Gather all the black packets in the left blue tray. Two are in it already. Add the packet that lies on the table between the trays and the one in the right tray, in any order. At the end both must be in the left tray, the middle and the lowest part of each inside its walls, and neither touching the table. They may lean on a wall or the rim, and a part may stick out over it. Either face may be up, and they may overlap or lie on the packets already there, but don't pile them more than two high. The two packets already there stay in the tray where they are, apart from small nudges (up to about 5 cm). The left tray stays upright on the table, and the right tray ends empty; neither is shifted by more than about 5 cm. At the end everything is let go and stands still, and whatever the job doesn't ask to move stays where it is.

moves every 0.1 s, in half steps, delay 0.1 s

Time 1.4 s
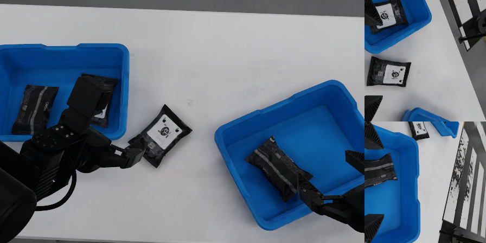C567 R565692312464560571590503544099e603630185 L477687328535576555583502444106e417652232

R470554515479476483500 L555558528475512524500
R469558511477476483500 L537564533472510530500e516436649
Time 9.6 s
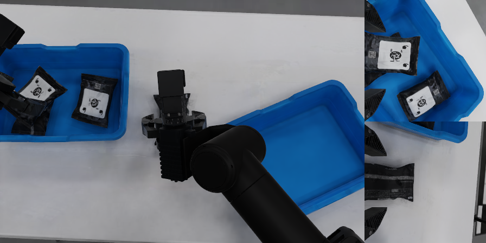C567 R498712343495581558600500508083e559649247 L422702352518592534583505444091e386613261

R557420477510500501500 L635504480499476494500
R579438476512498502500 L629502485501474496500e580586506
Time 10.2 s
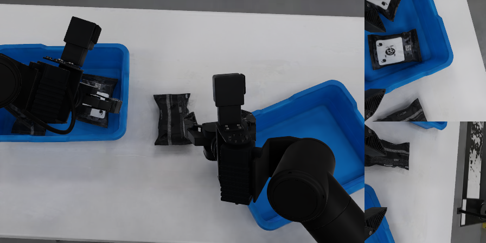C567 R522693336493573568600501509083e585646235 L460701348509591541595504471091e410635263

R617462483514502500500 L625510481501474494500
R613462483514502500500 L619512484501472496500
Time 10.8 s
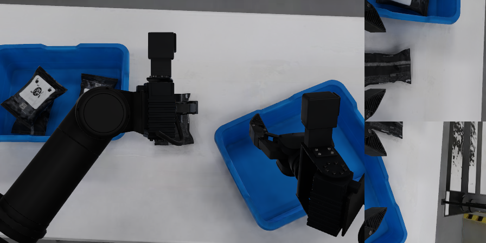C567 R550683332493564577600500509083e608634219 L495706345499590544600499503091e438645260

L506530501500490502500
R504498501 L506510497
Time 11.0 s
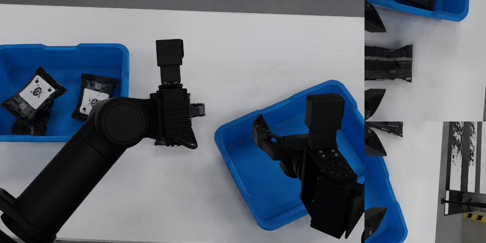C567 R550683331493564577600501508083e608634218 L497711345496590544600500508091e441645260

R504498501
hold
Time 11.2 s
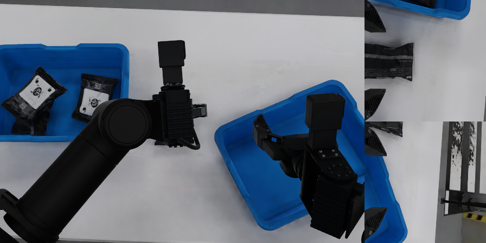C567 R550683331493564577600501508083e608634218 L497711345496590544600500509091e442645260

hold
hold
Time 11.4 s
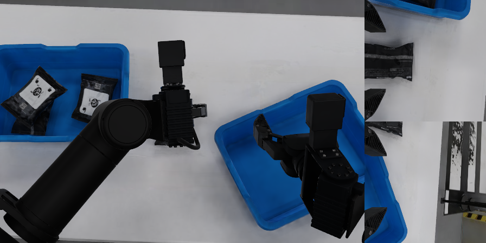C567 R551683332493564577600500508083e608634217 L497711345496590544600500509091e442645260

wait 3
L500522500500502500507
L502544502500502500507
L498554502500500500507
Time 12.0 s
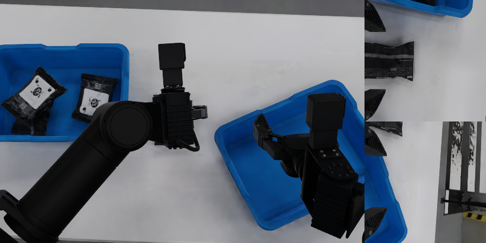C567 R551683332494564577600500508083e608634217 L497714345497590544600500508093e442645260

L501552508e499488518
L501542510e500484524
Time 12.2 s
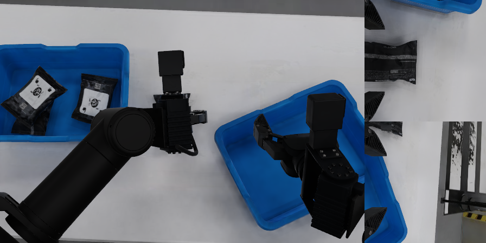C567 R551683332494564577600500508083e608634217 L497720345497590544600499508098e442645260

L494534513
L499520508500502502460
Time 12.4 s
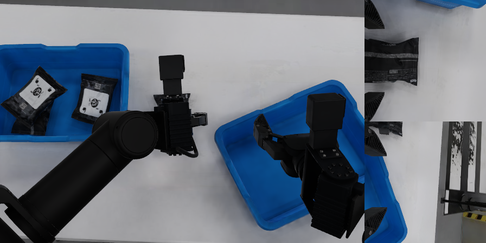C567 R551683332494564577600500508083e608634217 L497725346497590544600499508098e442644262

L503506504500500500460
L505498505500500500460
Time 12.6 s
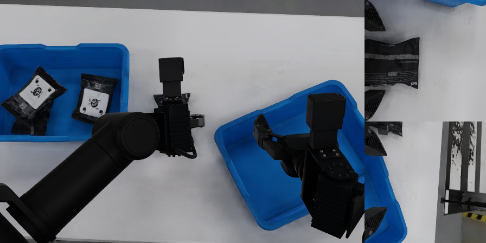C567 R551683332494564577600500508083e608634217 L497727347496590544600500508084e443643263

L505496503500500500460e496494511
L502496502500500500460e493494509
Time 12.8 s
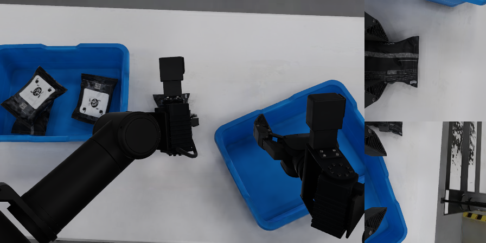C567 R551683332494564577600500508083e608634217 L497727347497590544600500508059e443643263

L498500502500502502460
L498484502500500500460
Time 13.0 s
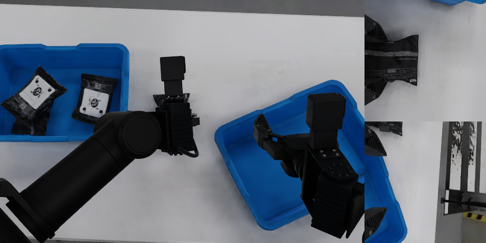C567 R551683332494564577600500508083e608634217 L497727347497590544600500508055e442642264

L500466500500500500460
L500434502
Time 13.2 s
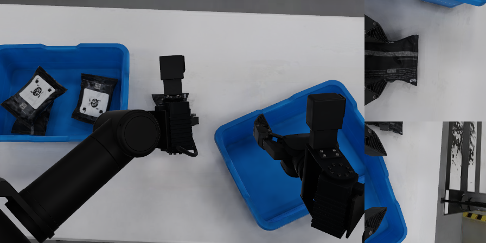C567 R551683332494564577600500508083e608634217 L497725347496590543600501508055e442642264

L502412502
L483404509
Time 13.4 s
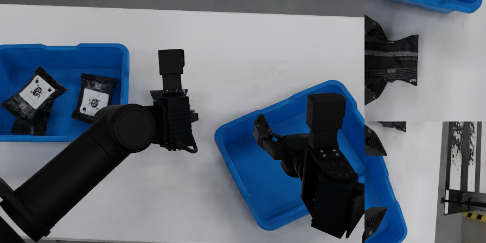C567 R551683332494564577600500508083e608634217 L496718347495590543600501508055e439642264

L465408511e444482516
L449432514e440480517
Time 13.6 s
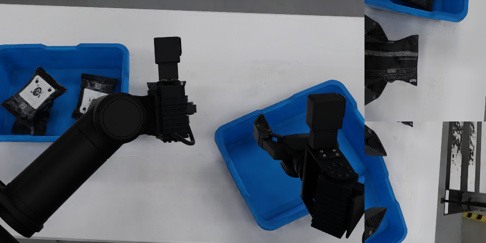C567 R551683332494564577600500508083e608634217 L494709347496590543600500508055e435642265

L452452515
L475478506
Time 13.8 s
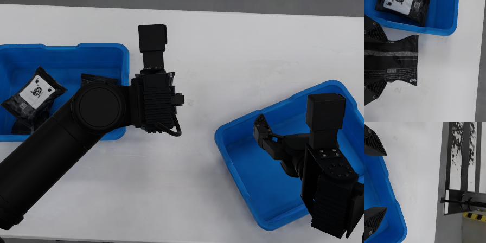C567 R551683332494564577600500508083e608634217 L488703348496590543600500508055e430640266

L495488505
L508494499
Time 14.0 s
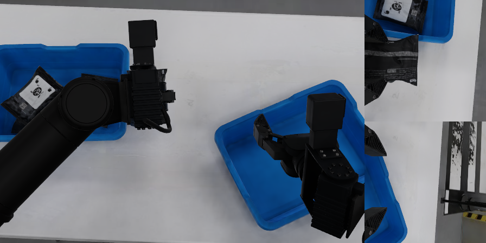C567 R551683332494564577600500508083e608634217 L485702349496590544600501508055e427639266

L508494499
L506496499
L506496499
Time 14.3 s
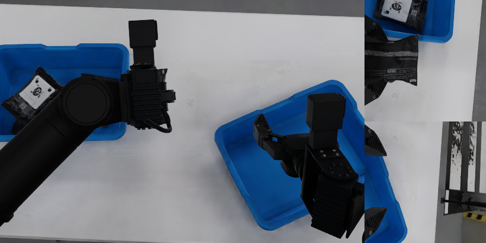C567 R551683332494564577600500508083e608634217 L485702349496590544600500508055e427639266

L504496501
hold
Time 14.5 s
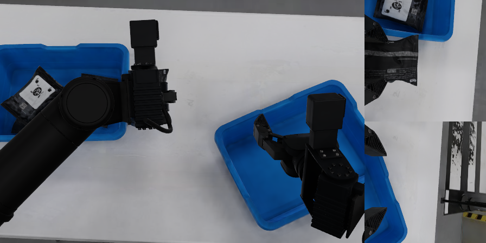C567 R551683332494564577600500508083e608634217 L486701349496590544600500508055e427639266

hold
hold
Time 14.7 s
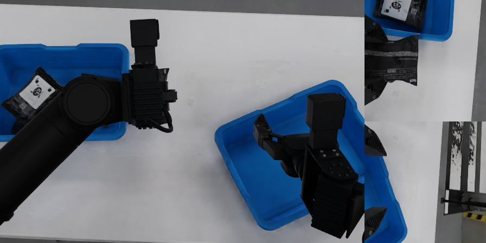C567 R551683332494564577600500508083e608634217 L486701349497590544600500508055e427639266

hold
L478500503500504500490
L459502508500510500490
L422502518502516500490
